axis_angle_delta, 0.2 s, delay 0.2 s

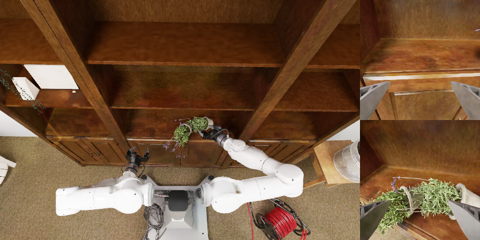R 465 -184 172, 71 53 -47, 46 -85 -25, 87. L 361 255 70, 92 -15 -36, -14 -99 6, 86. Camera -148 -3 1350, 50 -1 -86, 0 -100 1

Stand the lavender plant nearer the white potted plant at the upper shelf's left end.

right position: 1.3 -1.0 -1.1; rotation: -0.74 -0.31 0.59 17.9
left gripper: 8.6
